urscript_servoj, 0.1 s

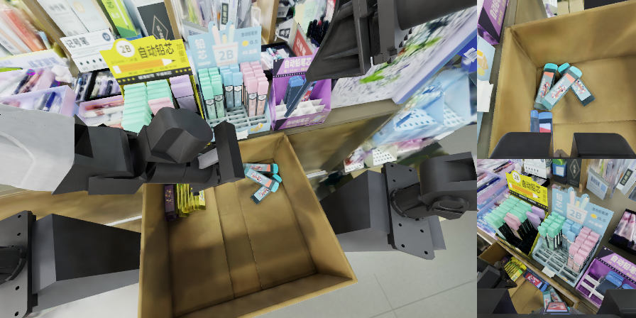R joints -7 58 63 -44 10 13, 168 -174 362, 55 55 -63, 66 -75 -7, 27. L joints -6 108 53 6 0 17, 128 -4 126, 18 -65 -74, -98 -5 -19, 0. Camera -42 -28 519, 48 -7 -88, -14 -99 0
servoj([-0.1251, 1.0178, 1.0919, -0.7670, 0.1796, 0.2313]) # right
rq_move(160) # right
servoj([-0.1032, 1.8806, 0.9300, 0.1125, 0.0071, 0.2975]) # left
rq_move(255) # left

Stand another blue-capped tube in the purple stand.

servoj([-0.2139, 1.0682, 1.2148, -0.8607, 0.2273, 0.3091]) # right
rq_move(197) # right
servoj([-0.1170, 2.0694, 1.0704, 0.0628, -0.1679, 0.3185]) # left
